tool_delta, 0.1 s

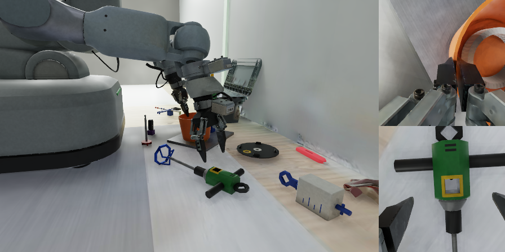R 67 243 569, 20 97 -17, -65 0 -76, 83. L -9 229 981, 33 94 -2, 50 -19 -85, 4. Camera 331, 0 27 96, 100 0 0

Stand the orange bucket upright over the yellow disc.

R500500500500500500499 L500500500500500500496
